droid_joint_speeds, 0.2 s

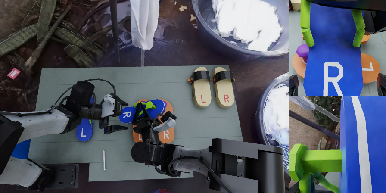R joints 79 111 36 47 67 86, 223 -15 232, 97 16 -19, -8 -53 -85, 49. L joints -31 100 29 22 51 35, 207 59 188, -4 -88 -47, -99 0 10, 92. Camera 55 3 883, 31 -3 -95, -3 -100 2

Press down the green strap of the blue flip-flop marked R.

[0.01, 0.00, 0.00, -0.01, 0.01, 0.01, 0.92, 0.01, -0.02, 0.02, -0.05, 0.01, 0.08, 0.06]
